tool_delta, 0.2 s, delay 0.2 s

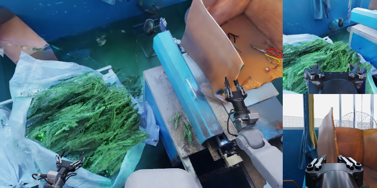R 399 944 524, -16 -5 99, 99 -1 15, 30. L -339 1193 234, 16 58 80, 98 2 -21, 88. Camera 1213, 0 91 42, 100 0 0

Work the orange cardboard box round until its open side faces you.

R502478518490501500470
